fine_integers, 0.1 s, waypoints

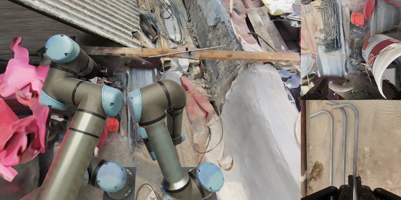R 313 4 -84, 22 -23 -95, -16 95 -27, 6. L 379 279 515, 49 2 -87, -1 100 2, 88. Camera -119 36 1050, 57 1 -82, 0 -100 -1
31265,430,-8388,-2731,28997,-3736,624,37871,27881,51497,-66,26325,297,8758

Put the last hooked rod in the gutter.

31265,430,-8387,-2676,29047,-3714,258,37872,27880,51497,-66,26325,297,8760
